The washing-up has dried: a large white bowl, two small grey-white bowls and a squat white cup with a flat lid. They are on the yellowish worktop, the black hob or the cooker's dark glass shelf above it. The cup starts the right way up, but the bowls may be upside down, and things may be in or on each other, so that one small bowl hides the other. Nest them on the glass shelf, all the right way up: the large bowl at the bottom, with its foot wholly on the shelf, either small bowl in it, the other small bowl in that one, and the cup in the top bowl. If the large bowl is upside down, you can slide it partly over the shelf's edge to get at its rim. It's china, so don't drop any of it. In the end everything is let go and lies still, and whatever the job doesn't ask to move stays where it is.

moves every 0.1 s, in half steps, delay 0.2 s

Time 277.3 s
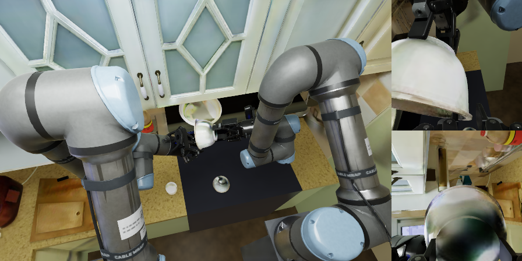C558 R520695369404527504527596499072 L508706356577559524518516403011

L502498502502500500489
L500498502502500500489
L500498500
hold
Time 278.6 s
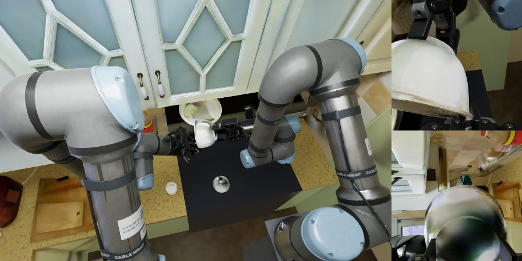C558 R520695369404527504527596499072 L508706356576560525518517403011

R500500500500500500516
R500500500500500500514
hold
hold
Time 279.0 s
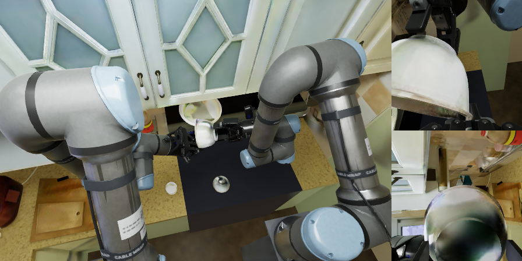C558 R520695369404527504527596499087 L508706356577559525518517403011

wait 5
R504500501 L498500502
R508498500 L496498501
R512498501 L493498503
R514496501 L493498503
R515496499 L493498503
R515496499 L494498501
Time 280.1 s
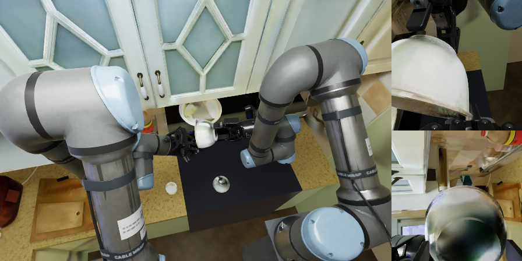C558 R520695369404527504527596499087 L508706356577560524518517403011

R515496499 L494498501
R513496499 L494498501
R513496499 L494498499
R511498498 L496500499
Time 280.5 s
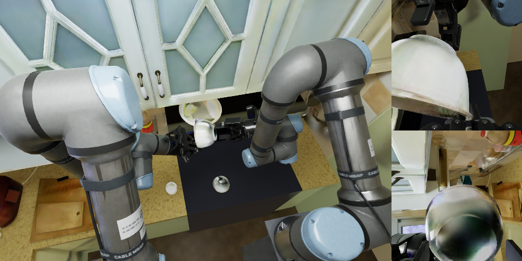C558 R522695369404527504527596499087 L507706356576560525518517403011

R510498500 L496500499
R510498500 L496500499
R508498500
R508498500 L496498499
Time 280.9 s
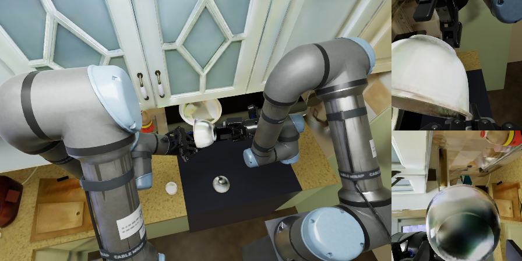C558 R523694369404527504527596499087 L506706356576560525518517403011

R508498500 L496498499
R508498500 L496498499
R508498500 L496498499
R508498500 L496498499
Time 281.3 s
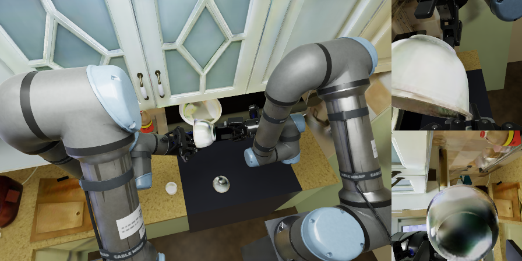C558 R524694369404527504527596499087 L506706356576560525518517403011

R509498498 L496500499
R509498498 L496500499
R506498499
R504498499
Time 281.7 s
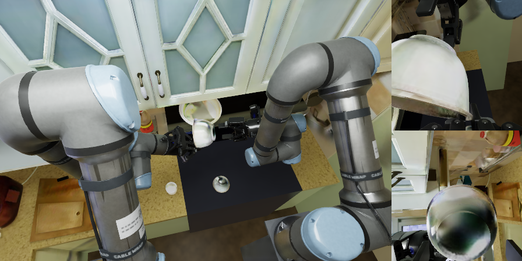C558 R525694369404527504527596499087 L506705356576560525518517403011

hold
hold
hold
L499504506502502502490
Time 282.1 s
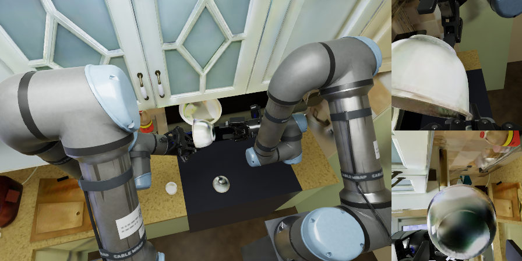C558 R525694368404527504527596499087 L505706356577560525518517403011

L494516519510506510490
L488534545522512521490
L480558573537522537490
L474578605554530552490
L467594636567540568490
L461602665579546582490
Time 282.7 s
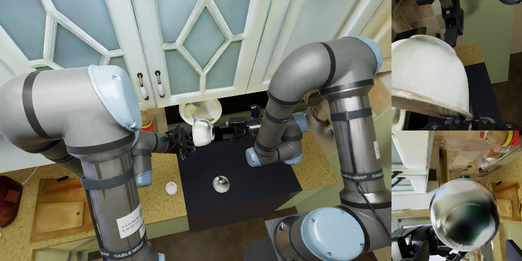C558 R526694368404527504527596499087 L503710362572564527510528405011

L458604689585552592490
L456598707589554601490
L458586718592556607490
L461570721591554611490
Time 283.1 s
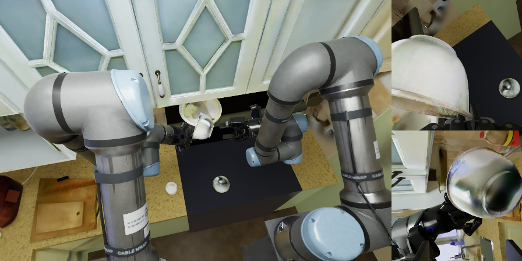C558 R526694368404527504527596499087 L498722382554575538478556420011

L468550716588550613490
L475532703583544612490
L482514682575538608490
L489500659566532602490
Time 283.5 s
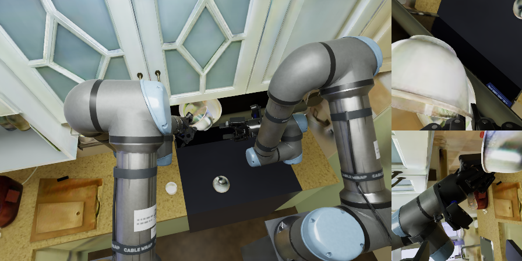C558 R526694368404527504527596499087 L493731408529576558435560453011

L494492632558524592490
L498486604548518580490
L502486578537512565490
L503488554527506547490
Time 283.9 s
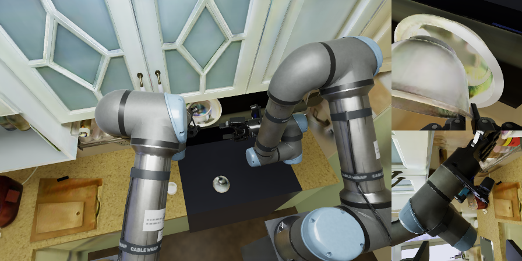C558 R526694368404527504527596499087 L492731427507566575410537477011

L503492533516504530490
L503496517509502516490
L502498509504500509490
L501500504
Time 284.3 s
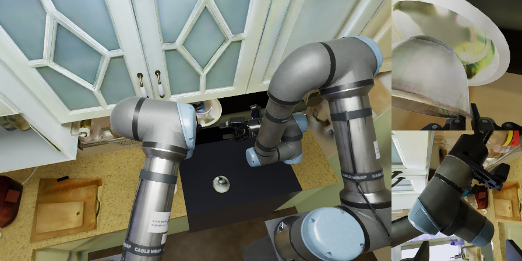C558 R526694368404527504527596499087 L492729433498558581404521483011

hold
hold
hold
hold
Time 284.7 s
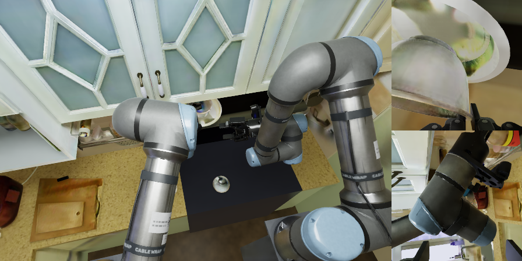C558 R526694368404527504527596499087 L492729433497557582403520483011

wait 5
L502504511
L502510521
L502510521
L500516527
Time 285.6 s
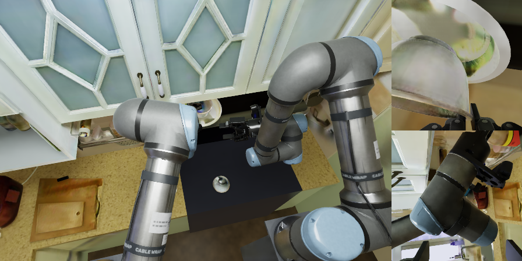C558 R526694368404527504527596499087 L492730434497557582403519483011

L500522529
L499526533
L496530536
L498526530
